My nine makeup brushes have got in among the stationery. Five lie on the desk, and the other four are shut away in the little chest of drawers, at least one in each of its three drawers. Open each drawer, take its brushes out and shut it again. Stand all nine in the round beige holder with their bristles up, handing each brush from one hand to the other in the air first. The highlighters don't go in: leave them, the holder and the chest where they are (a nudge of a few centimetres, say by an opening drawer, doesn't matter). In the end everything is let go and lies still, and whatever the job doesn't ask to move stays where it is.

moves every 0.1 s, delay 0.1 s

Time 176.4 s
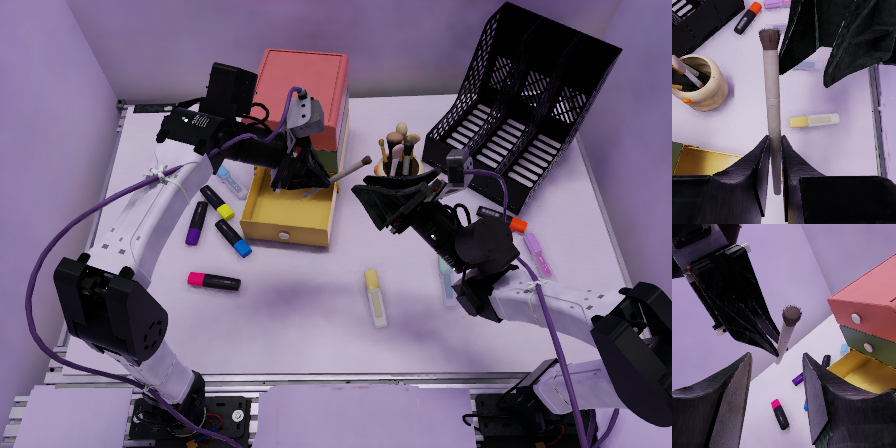C558 R506658369432461562542549577041 L494664373591540502504496400009

R501497498500499501500 L505485497504502497493
R501496498 L504485497504502497493
R500496498 L504485497504502497493
R500497497 L504485497504502497493
R500496497 L504485497504502497493
R500497497 L504485497504502497493
R500497497 L504485497504502497493
R500496497 L504485497504502497493
R500497497 L504485497504502497493
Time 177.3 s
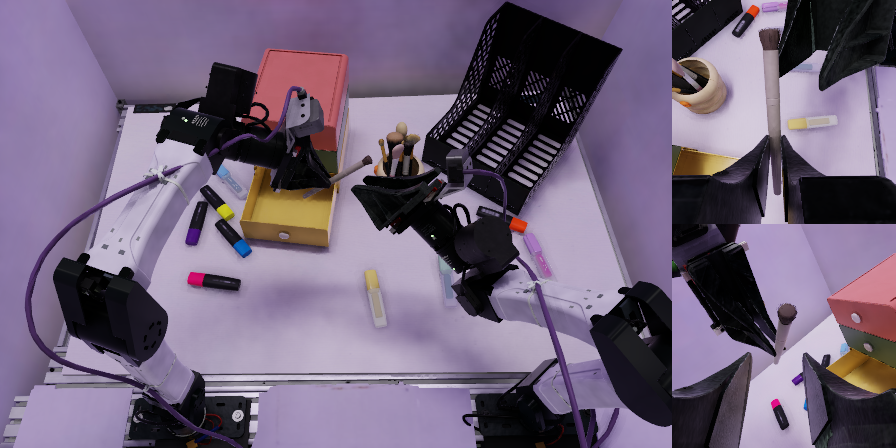C558 R506659369432461562542549577041 L494664373592539502503496400009

R500497497 L504486498504501497493
R500497497 L503488498504501498493
R500496497 L502491498503500499493
R500497497 L501492498
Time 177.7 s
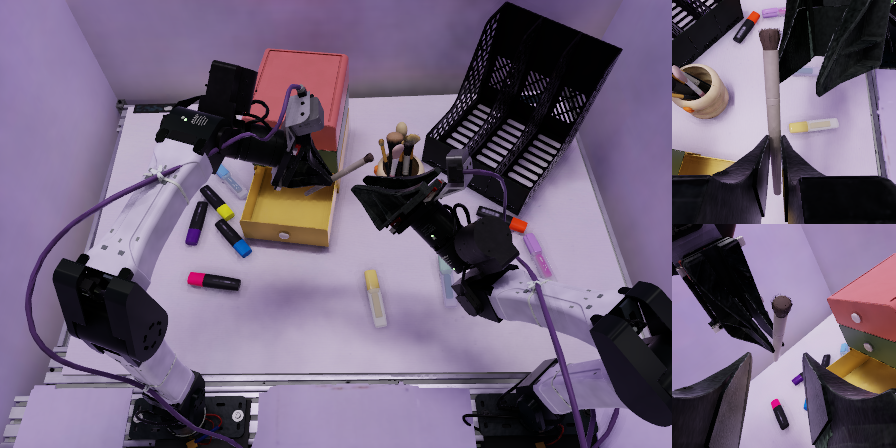C558 R506659369432461562542549577041 L495662373592538501502498400009

R500497497 L501492498
R500497497 L501492498
R500497497 L501492498
R500497497 L501492498
R500497497 L501492498
R500497498 L501492498
R501497498 L500492499
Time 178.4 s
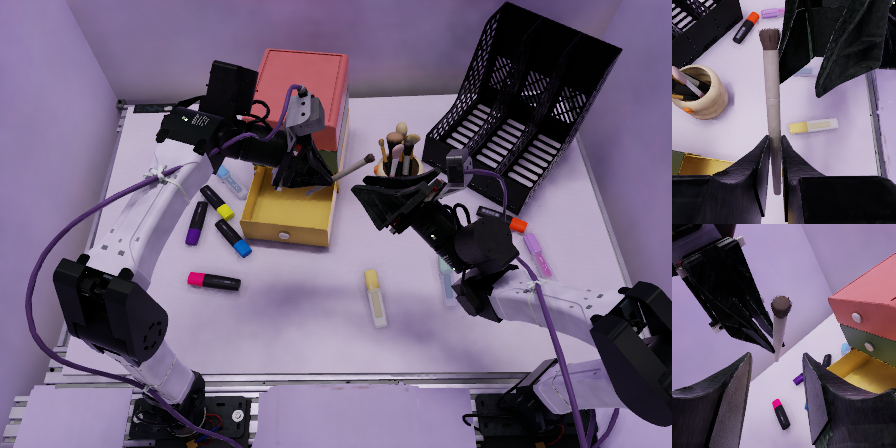C558 R506659369432461562541549577041 L495662373592538501502498400009

R501497498 L499492499
R500497498 L499493499
R501497498 L499495499
R501497499 L499497500
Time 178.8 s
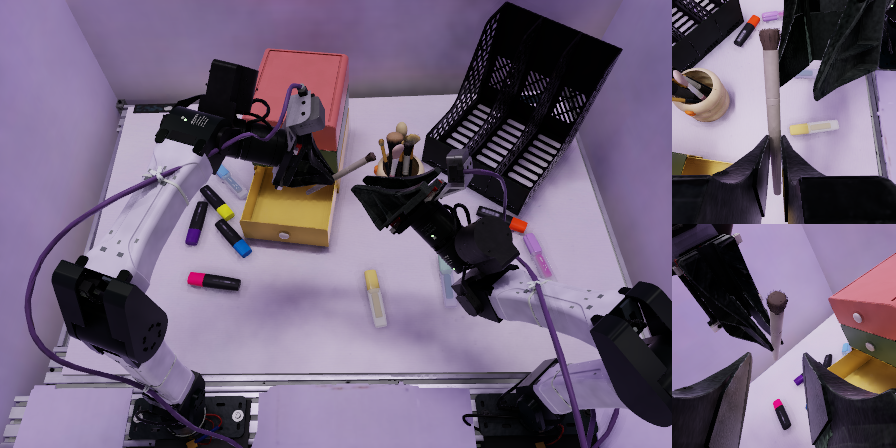C558 R506658369432461562541550577041 L495661373593538501502499400009

R500497498 L499497500
R500498499 L499497500
R500498499 L499497500
R500498499 L499497500
R500498499 L499497500
R500498499 L499498500
R500498499 L499498500
R501498499
R501498499
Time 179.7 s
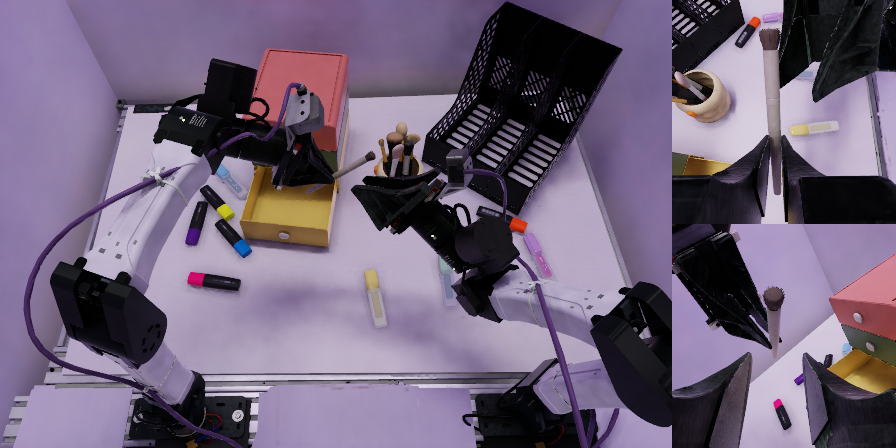C558 R506658369432461562541549577041 L495660372593537502502500400009

R501498499
hold
hold
hold
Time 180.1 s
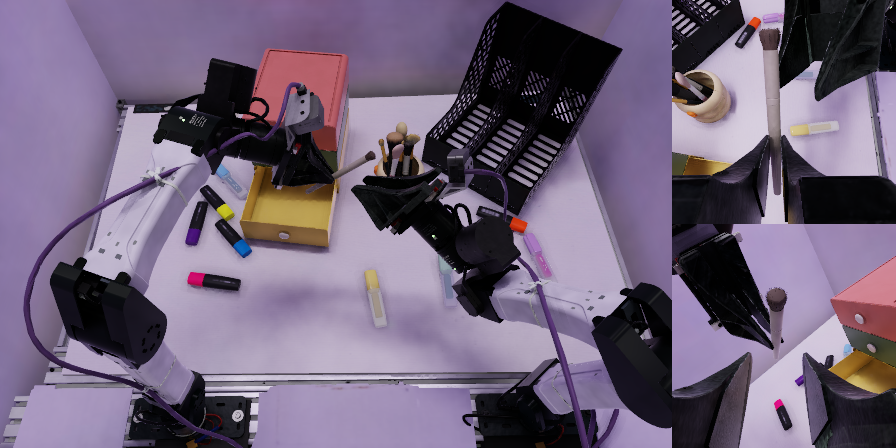C558 R506658369432460561540549577041 L495660372593537502502500400009

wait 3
R498500503
R496499505499500499500
R493495510
R490493514
R489494516
R488498518497500498500
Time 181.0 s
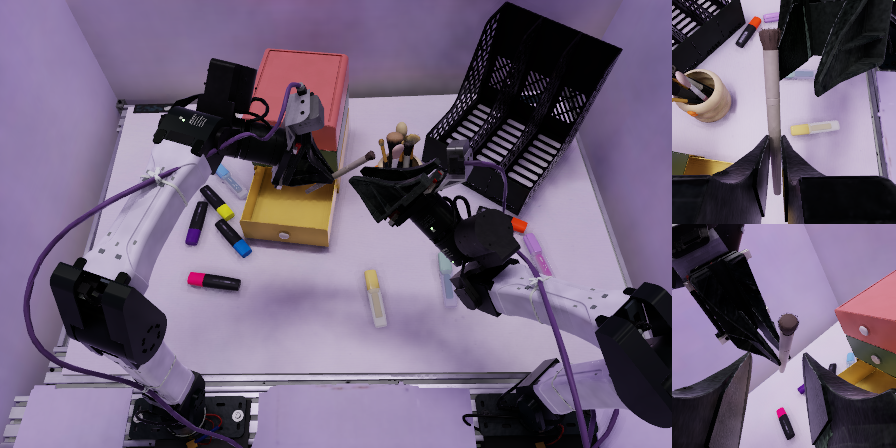C558 R504652370432458560539548578041 L495660373593537502502500400009

R490504515496500498500
R492506513497500498500
R494509509497500498500
R496510508497500498500
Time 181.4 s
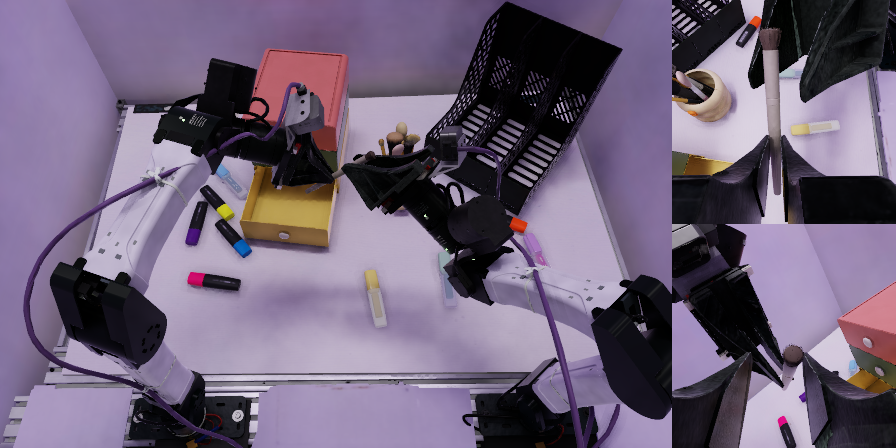C558 R502649373432458560539548579041 L495660373593537502502500400009

R497510506497500498460
R498510506497500498460
R498510506497500499472
R496507502499499499491 L500503502
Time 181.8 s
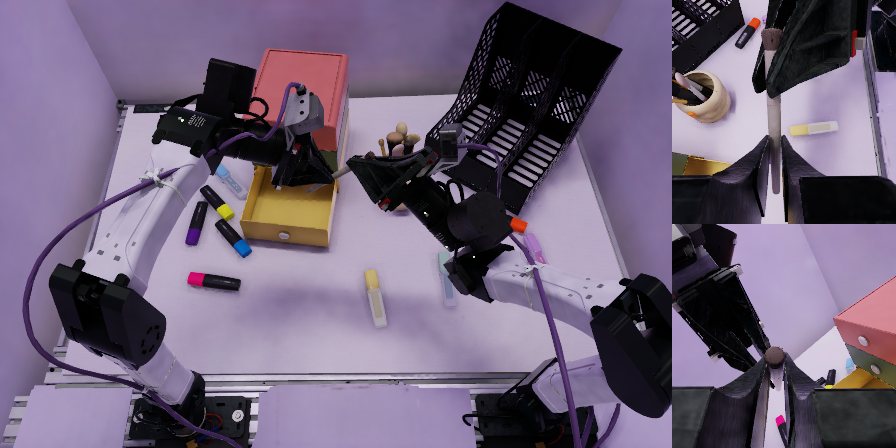C558 R503650374432459561540549577010 L495660372593537502502500400009

R496508503499500499491 L500502502
R496507503499500499491 L500502502
R496507503 L500502502500500500524
R496507503 L500502502500500500524
R496507503 L500502502500500500521
R496507503 L500502502
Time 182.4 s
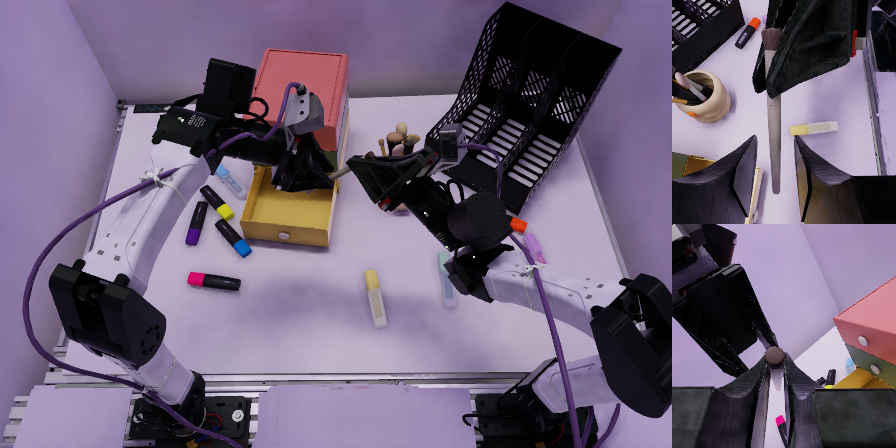C558 R503650374432459561540549577010 L495660372593537502502500400031

R497507502 L500502502
R498504501 L500502501
L500502501
R507509505497506493491 L494504500499500501500
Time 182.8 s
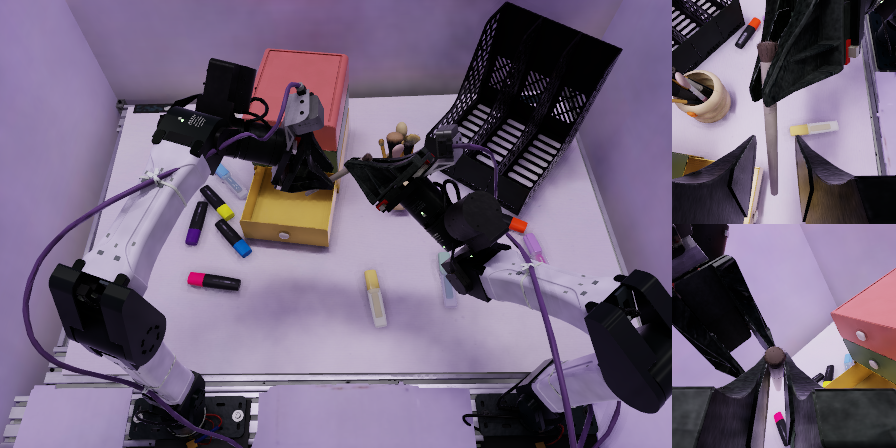C558 R502652375432461562541550577010 L495660372593537502502500400031

R514520511493511485491 L487505498498501502500
R528530515488518473491 L476514502498494508500
R541533516486523465491 L465522507498488513500
R554528525485526457491 L459533516501475518500
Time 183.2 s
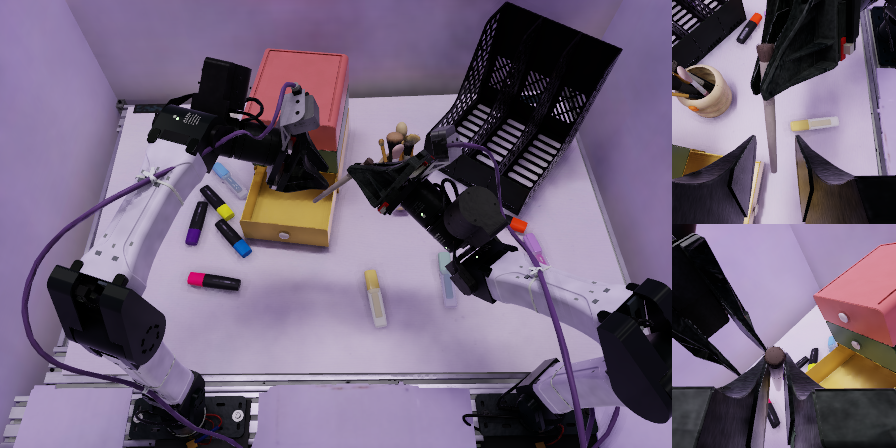C558 R504657376431475568552549570010 L492660373592540504505500400031

R563530535483529451491 L455540522503465521500
R563534554480529449491 L457553523505452519508
R561540564478528449491 L460556529510441515508
R552544572478524455491 L464562527513435504510
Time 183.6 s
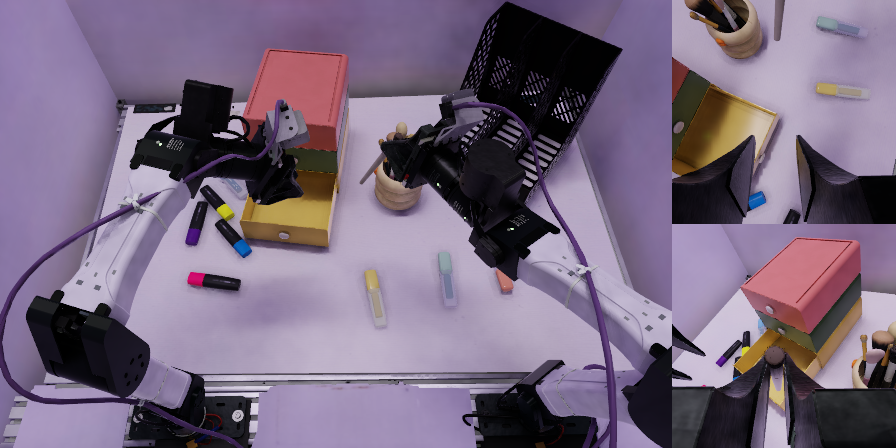C558 R518653388447503585581531550010 L479671375577555532534507406036

R546546572479521460491 L468558526518432494500
R536543561485515470491 L468553525522433481507
R528534551490511478491 L468546522526435472500
R519532534496507487491 L472543519526444468505
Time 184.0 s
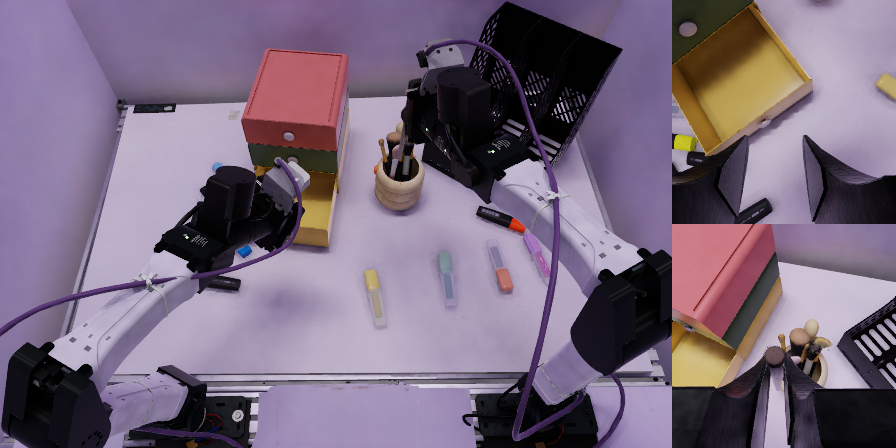C558 R527663411469532590595508530010 L471696374545553572577517439045

R512529525499504493491 L476541517525452467500
R509524514500503496491 L481536516520463473500
R508520510501502497491 L484537512514472480500
R508515507500502497491 L489526510509482488500
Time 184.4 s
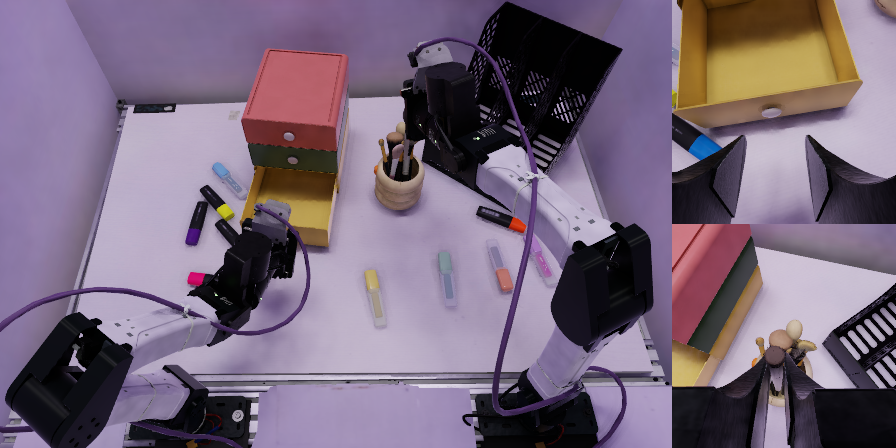C558 R528672418474538589596503527010 L466716375520536591597507476048

R509511506501502498491 L493514509506490493500
R507507504 L496500508506494495500
R506504503500501499491 L496500504504496497500
R507504502 L499500501502499498500
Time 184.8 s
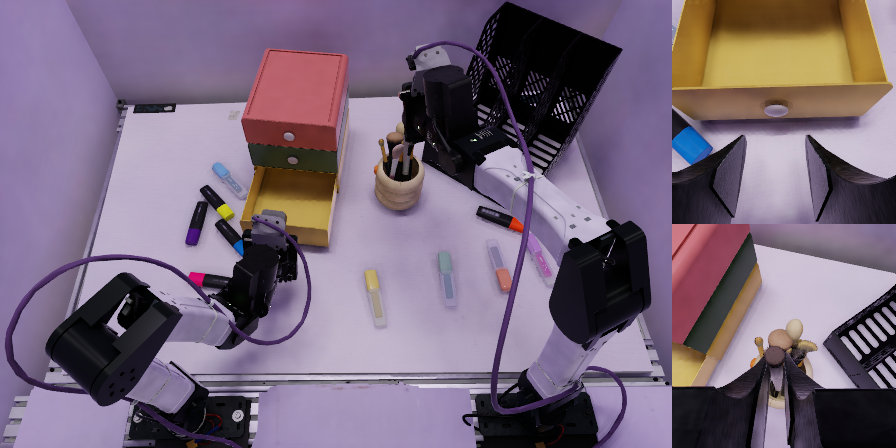C558 R528673418474538589596502527010 L466722378514531594599502484048

R507504502 L502500500501500499500
R507504502 L501501499
R507504502 L501502499
R507504502
R507504502
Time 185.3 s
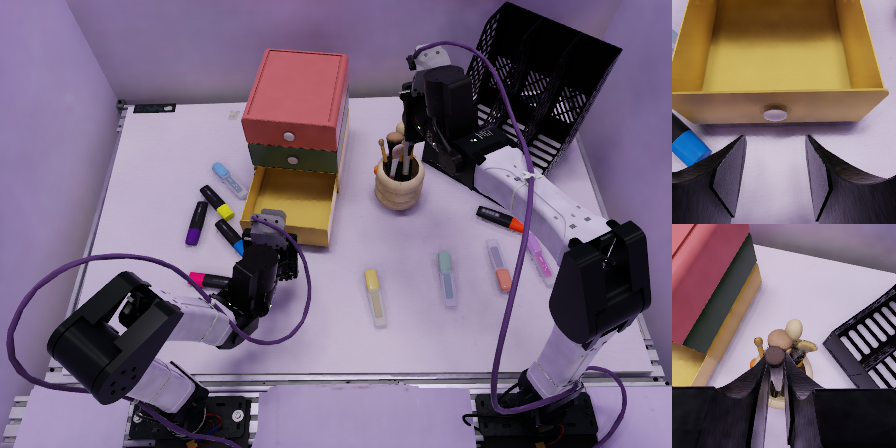C558 R528673418474538589596502527010 L466721378514530594599501485048

R505504501
R502504500
R501504500
R500504500
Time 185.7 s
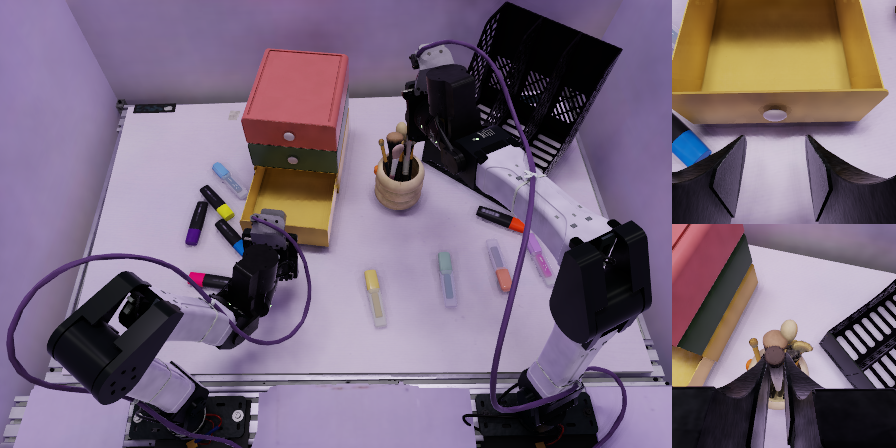C558 R529673419475538589597502526010 L466721378514529594599501485048

R500504500 L499502500
R500504500 L499501500
R500504500 L498501499
R500504500 L498501499
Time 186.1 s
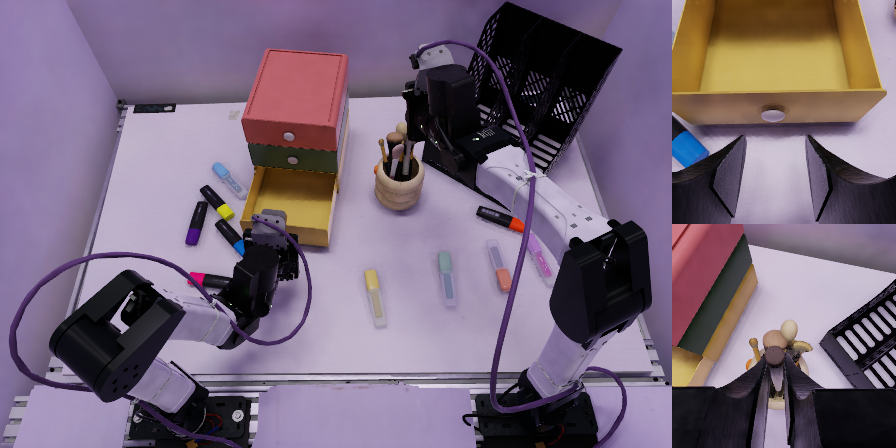C558 R529673419475538589597502526010 L466721378515529595599500484048

R500504500 L498501499
R501504500 L498501499
R500504500 L498501499
R500503499 L498501499
L498501499
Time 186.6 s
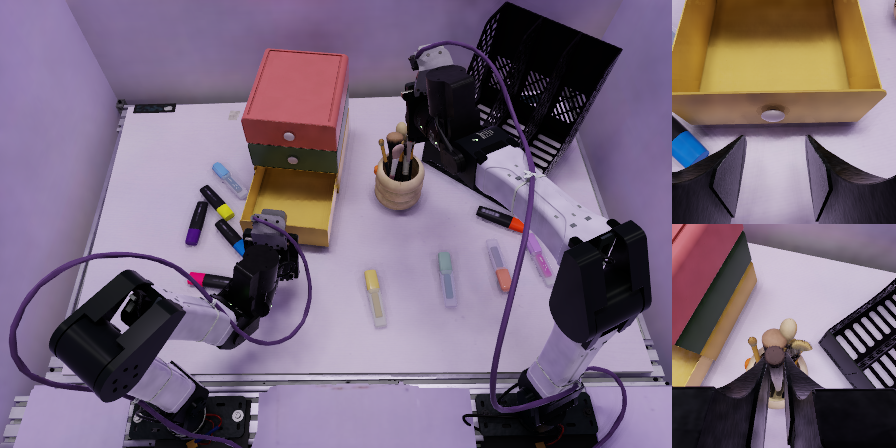C558 R529674419475539589596501526010 L466721378515529595599500485048

L498501499
L498501499
hold
hold
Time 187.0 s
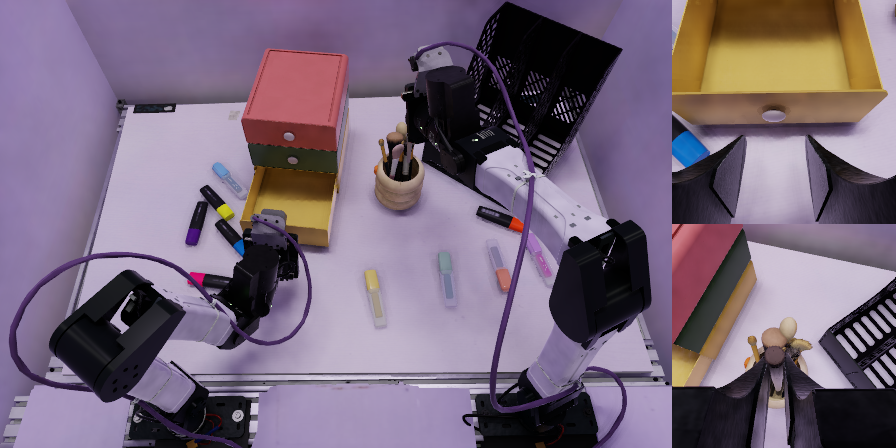C558 R530675419475539589596501526010 L466721378514529595599500485048

hold
R500498500
R500497501
R499499502503500501491 L501501503500502500500
R499501504504500502491 L504501507500503499500
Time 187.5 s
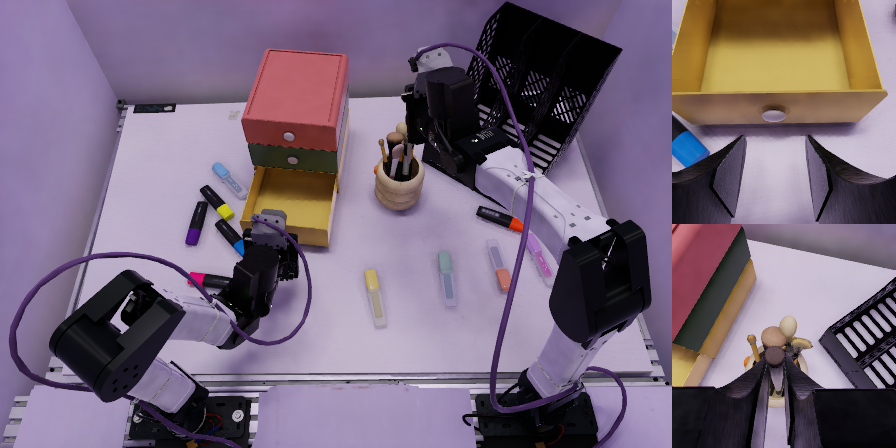C558 R530675419475539589596501526010 L466721378514529595599500485048

R499511504505500502491 L506502514500503500500
R499517504505500502491 L508503520500504500500
R499523503504499502491 L509501531501503501500
R500524503504499503491 L512495540502504500500
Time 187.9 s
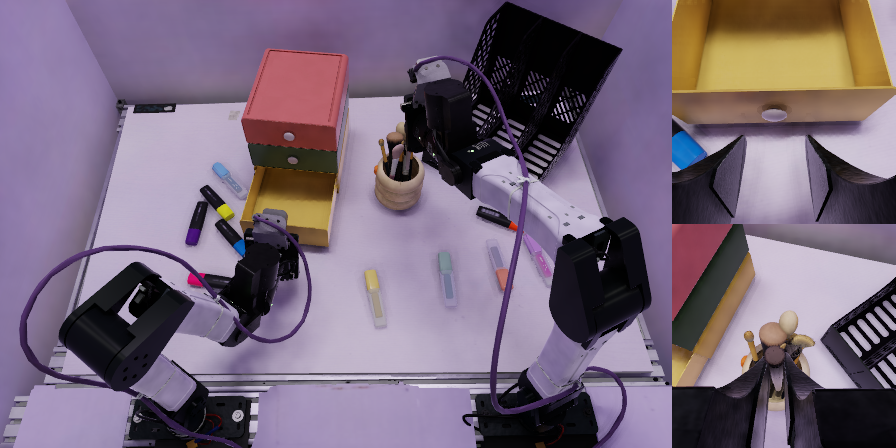C558 R530682418475539589596501526010 L466724380514532594599501484048

R501524504504498503491 L513496548501504501500
R504525504504498503491 L513499551499504501500
R504525504503499502491 L513499555499504501500
R502524504503499501491 L513500556499504502500
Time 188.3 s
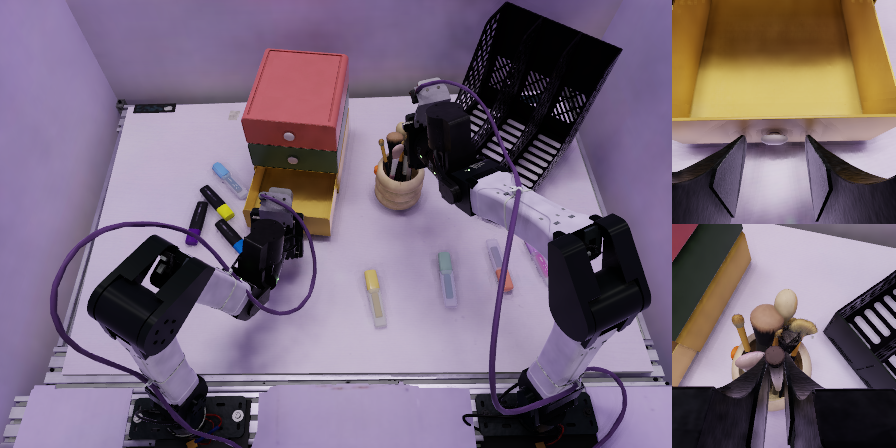C558 R531692418474538589596502527010 L468724393514532594599501485048

R500521504 L512500555499504502500
R499519504502499501491 L512499554500503501500
R500515503 L510499546500503501500
R500511502500500501491 L509498540500503501500
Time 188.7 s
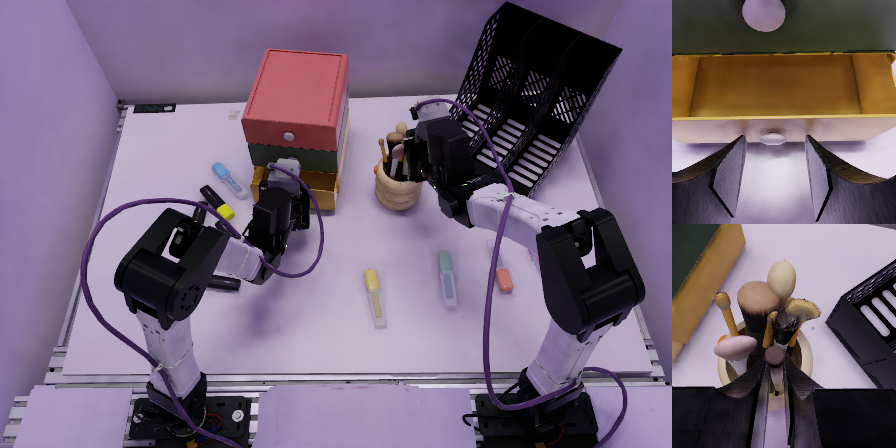C558 R532701417474539588596502527010 L471725409514532594599501485048

R500505502 L507497530500503501500
R500501503 L505497525
R501499503501501500514 L504497519
R502499503501501500514 L503496517501502500500
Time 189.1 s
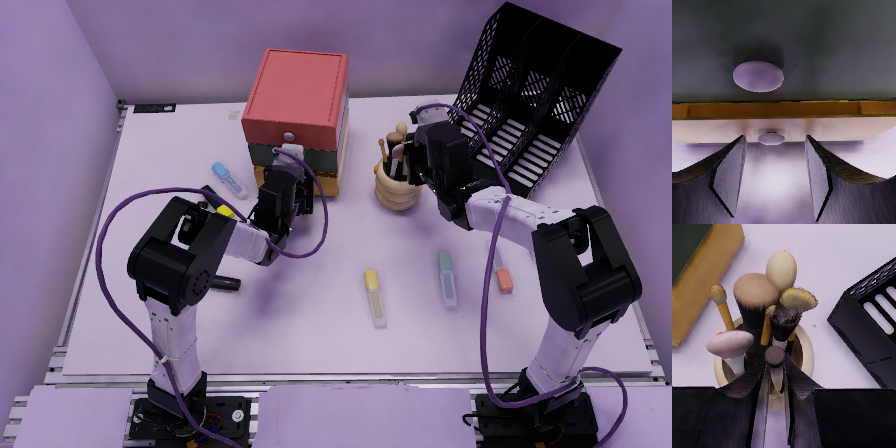C558 R532703417474539588596502528010 L472725417514532594599501485048

R502499503501501500513 L503496513
R501500502 L503496511
R502497498 L502494510
R503494493499500500500 L502493509502501500500
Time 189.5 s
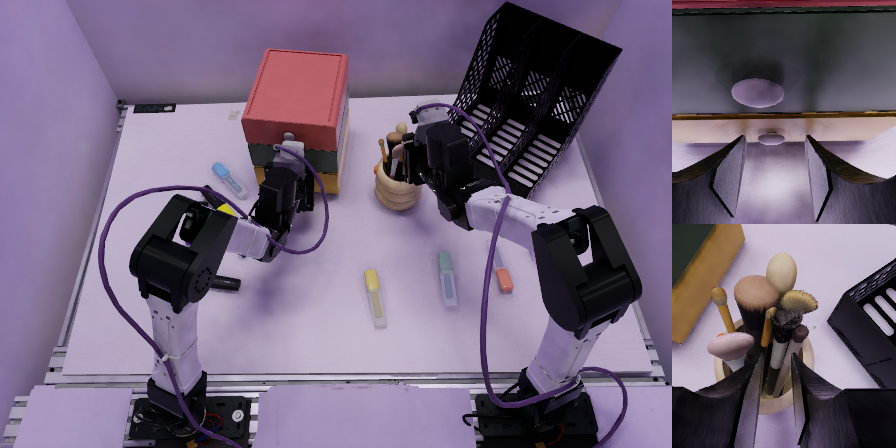C558 R532703418474538589596502528022 L472725418514532594599501485048

R506492485498501500500 L500490501503501499500
R508487479498501499500 L497487493504500499500
R512478467498502499500 L493486479500500501500
R514470461498503499500 L490485466497500502500
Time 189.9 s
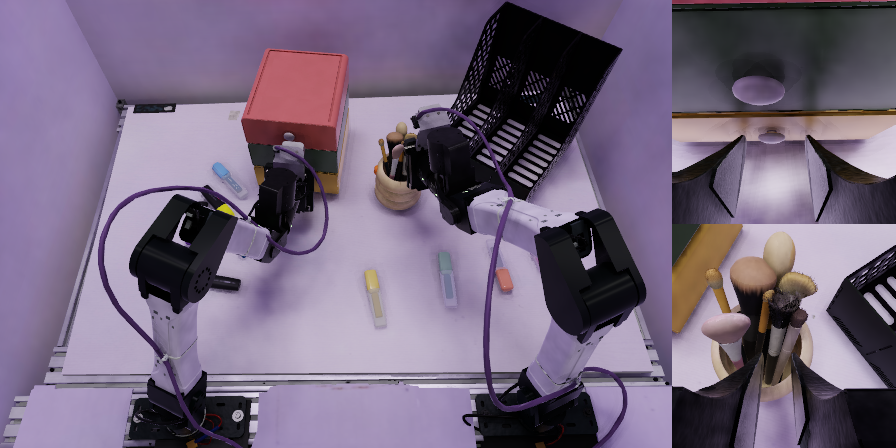C558 R533704414474541587596501528022 L472725417514533594599501485048

R517463454498503499500 L488467461496500503500
R517460450498503500500 L490456458494500503500
R514463451 L493437466495500502500
R513466454497501500500 L494424474496500502500
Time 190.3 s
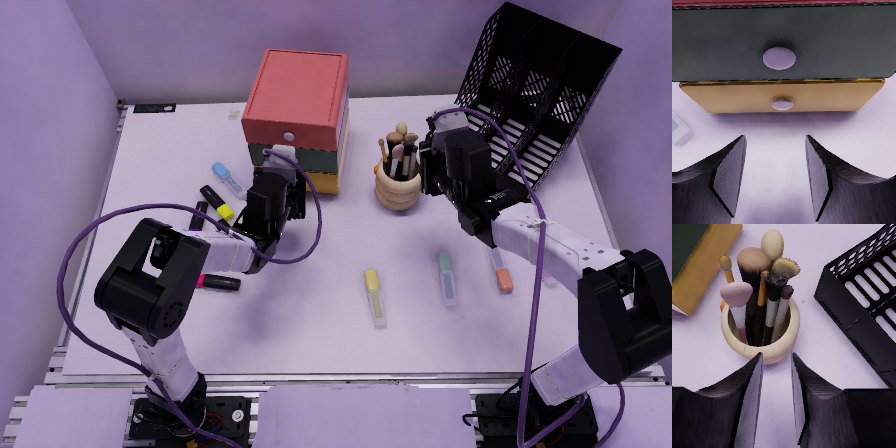C558 R538692403476540589597500526022 L469713407513533593599502485048

R509471466498501501500 L494428483497500501500
R506476475499501502500 L497430490498500501500
R502485485 L499447493499501500500
R500491491 L500461495500501500500
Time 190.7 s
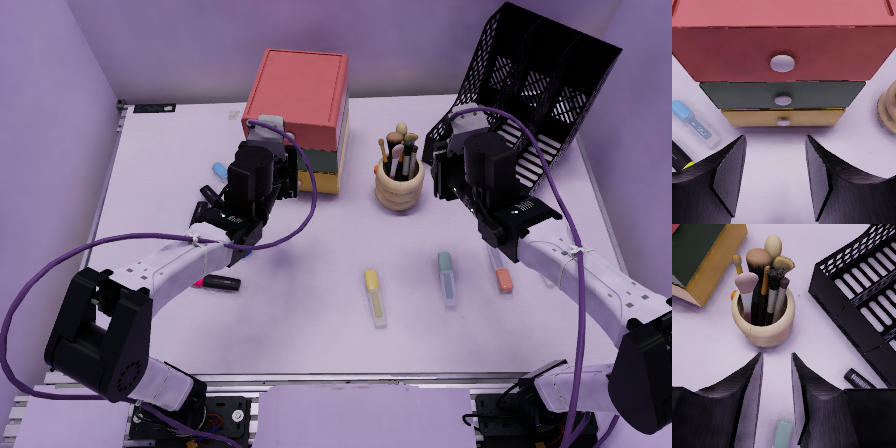C558 R541682394475538589596500526022 L468688403514529595599501485048

R499494495 L501479496
R498494497500501501500 L501488498
R498493498 L502491499
R498493498 L503489500
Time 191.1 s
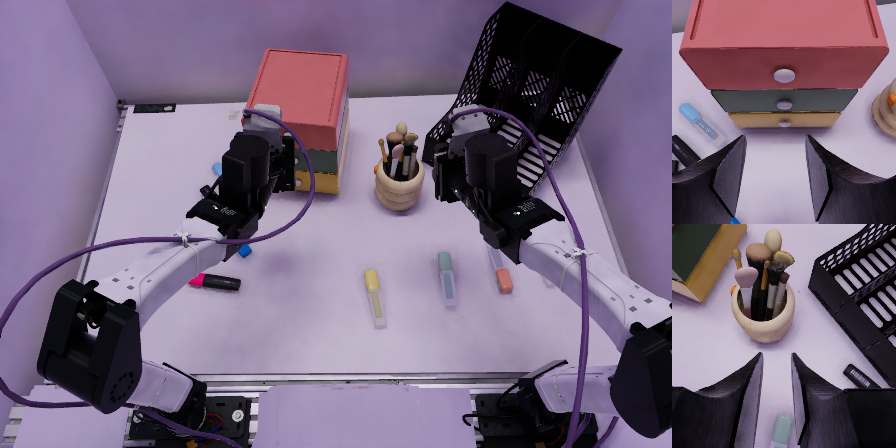C558 R542683393475539589596500527022 L467683402513530594599501486048

R498493498 L504488501
R498493498 L504487501
R498493498 L504487501
R498493498 L503487501
R499493499 L503487501
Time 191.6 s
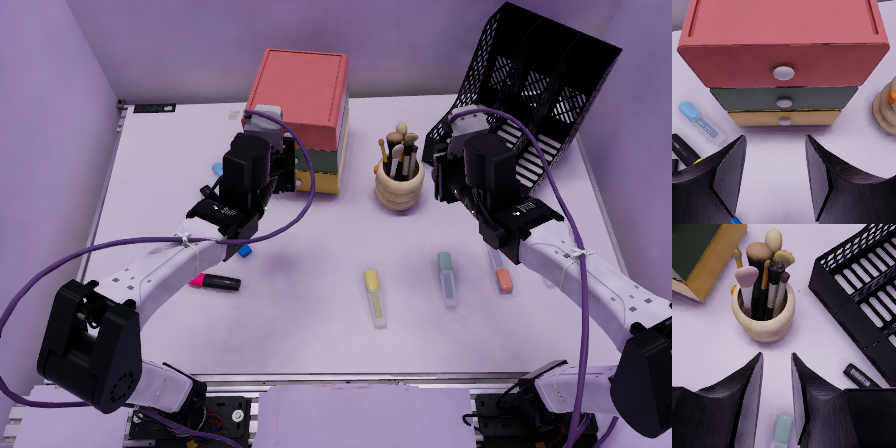C558 R541683393476539589596500526022 L467684402514531594599501485048

R500493499 L503487501
R500493500 L503487501
R500495500 L503487501
R500495499 L503488501
